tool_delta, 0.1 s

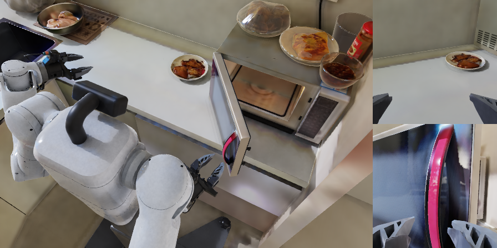R 99 817 438, 69 -14 71, 72 0 -70, 39. L -415 760 861, 73 28 62, 64 1 -77, 79. Camera 951, 0 81 59, 100 0 0

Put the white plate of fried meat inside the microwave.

R501493502501500499501
